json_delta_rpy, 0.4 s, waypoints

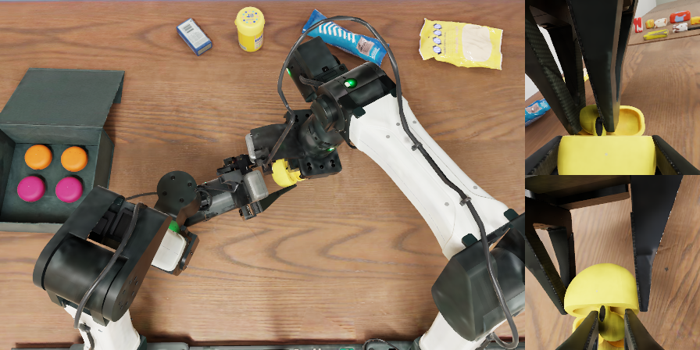R 309 -23 167, -2 31 -95, 97 22 5, 15. L 299 -9 143, 36 -93 -1, -91 -35 -24, 49. Camera 31 31 906, 33 -1 -94, -1 -100 1

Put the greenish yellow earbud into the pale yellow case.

{"right": {"position": {"x": 0.9, "y": -1.0, "z": -1.6}, "rotation": {"roll": 0.0, "pitch": -0.4, "yaw": 0.0}, "grip": 0.34}, "left": {"position": {"x": 0.1, "y": -0.1, "z": 0.4}, "rotation": {"roll": 0.0, "pitch": 0.0, "yaw": -0.1}, "grip": 0.42}}
